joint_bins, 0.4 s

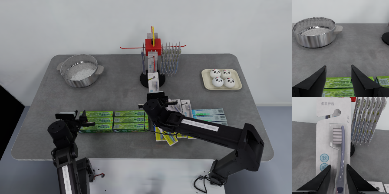R joints 61 87 62 -7 51 23, 326 -23 225, 93 6 -36, 8 -100 5, 20. L joints 22 21 28 -27 21 7, 236 329 208, 94 0 -35, 1 -100 0, 33. Camera -153 3 918, 56 3 -83, 2 -100 -2

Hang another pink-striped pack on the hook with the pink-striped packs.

124 138 126 151 130 121 0 128 128 128 128 128 128 94
